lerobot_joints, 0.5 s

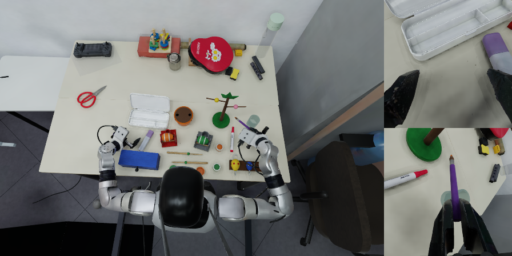R joints -8 -72 -2 -21 9 29 40, 334 -259 126, 73 21 -65, 67 -39 63, 8. L joints -5 54 13 9 -21 24 -51, 312 299 36, 71 -40 -58, -53 -84 -7, 83. Camera -5 -18 1004, 35 2 -94, 6 -100 0
{"right_j1.pos": -8.4, "right_j2.pos": -72.2, "right_j3.pos": -2.4, "right_j4.pos": -21.0, "right_j5.pos": 8.6, "right_j6.pos": 29.2, "right_j7.pos": 39.6, "right_grip.pos": 10, "left_j1.pos": -5.4, "left_j2.pos": 53.7, "left_j3.pos": 13.4, "left_j4.pos": 8.6, "left_j5.pos": -20.6, "left_j6.pos": 24.1, "left_j7.pos": -51.0, "left_grip.pos": 100}

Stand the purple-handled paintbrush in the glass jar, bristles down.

{"right_j1.pos": -29.2, "right_j2.pos": -81.4, "right_j3.pos": 12.5, "right_j4.pos": 0.6, "right_j5.pos": -2.7, "right_j6.pos": 7.0, "right_j7.pos": 53.5, "right_grip.pos": 0, "left_j1.pos": -5.4, "left_j2.pos": 53.7, "left_j3.pos": 13.4, "left_j4.pos": 8.6, "left_j5.pos": -20.6, "left_j6.pos": 24.1, "left_j7.pos": -51.0, "left_grip.pos": 100}
